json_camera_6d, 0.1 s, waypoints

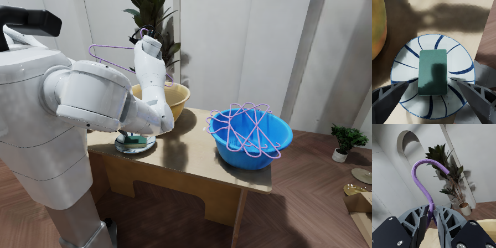R -219 -396 1044, -26 -43 86, 84 35 42, 14. L -285 30 1001, 42 76 50, 10 51 -85, 79. Camera 637, 0 -86 -51
{"right": {"position": [-0.219, -0.396, 1.044], "rotation": [0.480, -0.835, -0.269, 0.837, 0.345, 0.424], "gripper": 0.014}, "left": {"position": [-0.285, 0.030, 1.001], "rotation": [0.901, -0.411, -0.140, 0.100, 0.509, -0.855], "gripper": 0.079}}

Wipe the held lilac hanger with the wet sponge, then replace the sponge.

{"right": {"position": [-0.190, -0.395, 1.002], "rotation": [0.414, -0.835, -0.363, 0.858, 0.225, 0.463], "gripper": 0.000}, "left": {"position": [-0.261, 0.072, 1.029], "rotation": [0.901, -0.412, -0.139, 0.101, 0.509, -0.855], "gripper": 0.079}}
